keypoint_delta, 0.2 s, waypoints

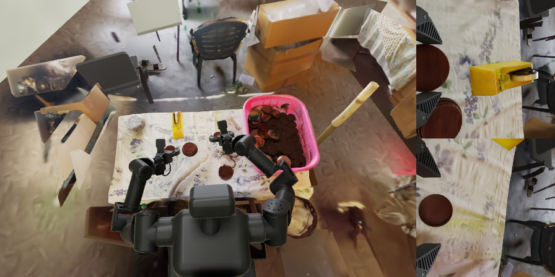R 66 1287 733, -19 74 64, 96 0 28, 96. L -236 1273 623, 2 74 67, 100 0 -4, 72. Camera 1350, 0 88 48, 100 0 0

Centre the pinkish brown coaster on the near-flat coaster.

R500500500495500499504500501 L553497492475499495557499502
